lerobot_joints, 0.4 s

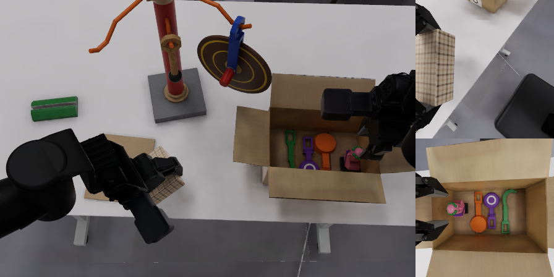R joints -60 -49 77 -98 12 47 75, 475 -254 129, 1 0 -100, 100 1 1, 41. L joints -34 55 -64 -110 -37 -3 -58, 370 153 69, 17 -27 -95, -59 74 -32, 94. Camera 137 33 861, 40 4 -91, 9 -100 0
{"right_j1.pos": -59.8, "right_j2.pos": -48.7, "right_j3.pos": 76.7, "right_j4.pos": -97.8, "right_j5.pos": 11.7, "right_j6.pos": 47.2, "right_j7.pos": 74.7, "right_grip.pos": 39, "left_j1.pos": -34.3, "left_j2.pos": 55.3, "left_j3.pos": -64.3, "left_j4.pos": -109.5, "left_j5.pos": -36.9, "left_j6.pos": -2.8, "left_j7.pos": -58.0, "left_grip.pos": 88}

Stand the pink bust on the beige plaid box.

{"right_j1.pos": -59.8, "right_j2.pos": -48.7, "right_j3.pos": 76.7, "right_j4.pos": -97.8, "right_j5.pos": 11.7, "right_j6.pos": 47.2, "right_j7.pos": 74.7, "right_grip.pos": 39, "left_j1.pos": -39.0, "left_j2.pos": 43.5, "left_j3.pos": -72.7, "left_j4.pos": -107.8, "left_j5.pos": -53.3, "left_j6.pos": -2.1, "left_j7.pos": -68.8, "left_grip.pos": 83}
